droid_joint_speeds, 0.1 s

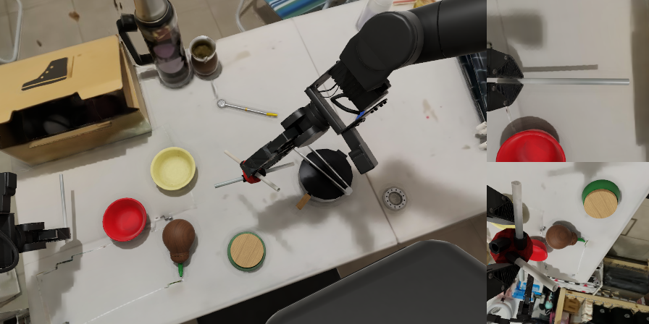R joints 58 -142 -34 -107 29 -32 -17, 339 -15 244, -15 76 -63, -22 60 77, 48. L joints 78 106 54 -92 102 52 3, 377 435 76, 13 -15 -98, -17 -98 12, 7. Camera 166 63 862, 30 -10 -95, -32 -95 0

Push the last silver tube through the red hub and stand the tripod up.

[0.14, -0.17, -0.03, 0.21, -0.61, -0.06, 0.13, 0.98, -0.11, -0.33, 0.00, -0.66, -0.61, -0.13, -0.35, 1.00]
